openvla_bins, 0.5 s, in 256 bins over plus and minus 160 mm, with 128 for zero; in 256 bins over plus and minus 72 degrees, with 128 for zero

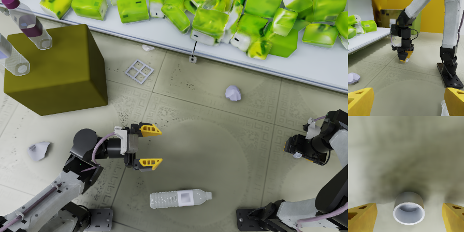R 455 136 876, -1 35 94, 92 36 -12, 63. L -45 84 664, 100 -4 2, 4 93 -35, 69. Camera 893, 0 -34 -94

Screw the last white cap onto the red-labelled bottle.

128 128 128 128 128 128 172 128 128 128 128 128 128 185
